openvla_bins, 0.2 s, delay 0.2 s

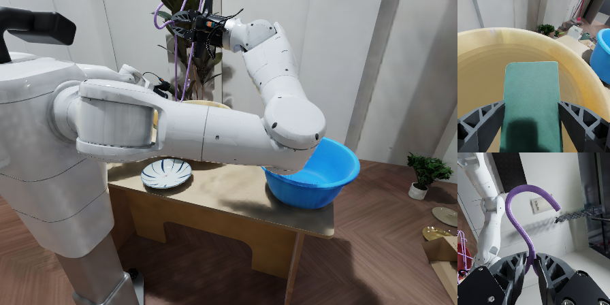R -146 -353 695, -92 -30 24, 24 -94 -25, 14. L -210 -174 1120, 71 40 58, 49 31 -81, 58. Camera 637, 0 -86 -51

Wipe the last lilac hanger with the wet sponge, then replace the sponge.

128 128 127 128 127 128 0 126 118 108 127 150 115 55
